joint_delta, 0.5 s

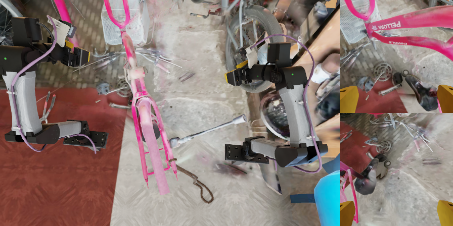R joints 14 67 82 -63 -34 -14, 246 -245 521, 41 67 -61, 72 -66 -24, 79. L joints 1 66 106 -84 24 15, 221 339 603, 67 -39 -63, -44 -89 8, 75. Camera -264 -29 1221, 40 2 -92, 9 -100 2

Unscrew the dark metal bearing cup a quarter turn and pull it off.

R621511437739376527495 L363461527603525448493
